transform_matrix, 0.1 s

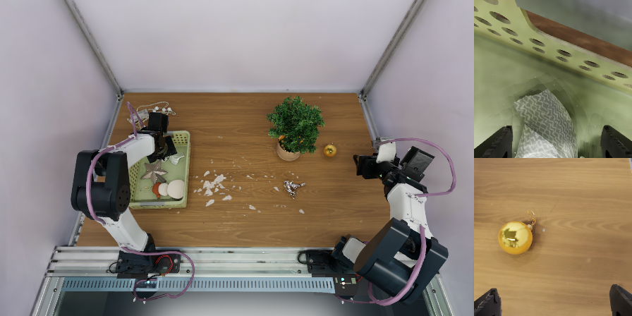R 309 -416 136, 81 8 -59, 9 -100 -1, 63. L 396 313 34, 40 19 -89, 41 -91 -1, 52. Camera -112 19 849, 51 0 -86, 0 -100 0
right matrix: 0.585 0.090 0.806 0.309 0.048 -0.996 0.076 -0.416 0.809 -0.006 -0.587 0.136; gripper: 0.063
left matrix: 0.816 0.413 0.405 0.396 0.366 -0.911 0.192 0.313 0.448 -0.008 -0.894 0.034; gripper: 0.052

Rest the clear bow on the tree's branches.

right matrix: 0.584 0.092 0.806 0.309 0.048 -0.996 0.078 -0.416 0.810 -0.007 -0.586 0.136; gripper: 0.064
left matrix: 0.840 0.398 0.369 0.389 0.359 -0.918 0.170 0.315 0.406 -0.010 -0.914 0.017
